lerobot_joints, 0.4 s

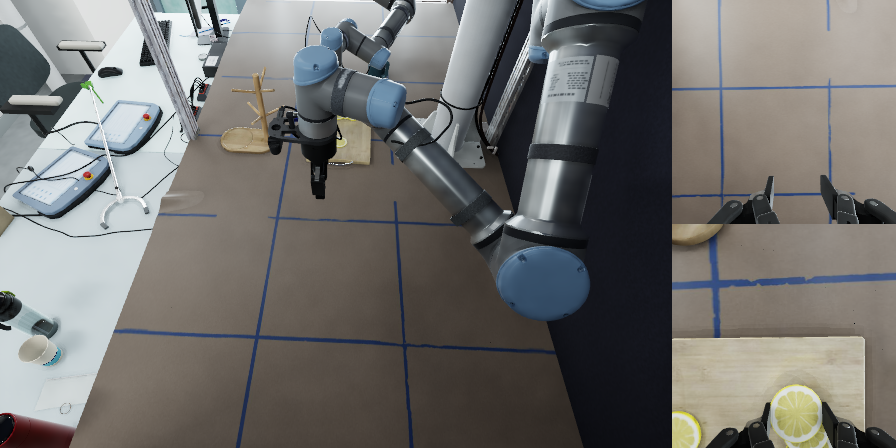R joints 31 -52 90 -89 110 69, 438 -111 45, -1 0 -100, -5 -100 0, 57. L joints -76 -95 -129 -61 -134 -20, 436 547 344, 0 0 -100, -2 -100 0, 56. Camera 379 1117 999, 2 -58 -82, -100 -4 0
{"right_j1.pos": 31.1, "right_j2.pos": -51.9, "right_j3.pos": 90.1, "right_j4.pos": -89.0, "right_j5.pos": 110.0, "right_j6.pos": 69.5, "right_grip.pos": 65, "left_j1.pos": -75.9, "left_j2.pos": -95.3, "left_j3.pos": -129.4, "left_j4.pos": -61.3, "left_j5.pos": -134.0, "left_j6.pos": -20.1, "left_grip.pos": 63}

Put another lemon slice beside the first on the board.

{"right_j1.pos": 29.4, "right_j2.pos": -48.9, "right_j3.pos": 88.6, "right_j4.pos": -90.1, "right_j5.pos": 109.1, "right_j6.pos": 95.0, "right_grip.pos": 20, "left_j1.pos": -75.9, "left_j2.pos": -95.3, "left_j3.pos": -129.4, "left_j4.pos": -61.3, "left_j5.pos": -134.0, "left_j6.pos": -20.1, "left_grip.pos": 64}
